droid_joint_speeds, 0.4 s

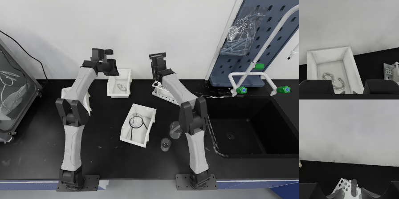R joints 21 125 117 -23 22 3, 583 -133 200, 88 -5 -47, 1 -99 14, 36. L joints -9 138 143 -44 15 -5, 595 148 190, 70 -37 -61, -30 -93 22, 14. Camera -112 -64 812, 62 0 -78, -1 -100 0

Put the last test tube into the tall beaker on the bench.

[0.00, 0.00, 0.00, 0.00, 0.00, 0.00, 0.51, 0.00, 0.00, 0.00, 0.00, 0.00, 0.00, 0.79]
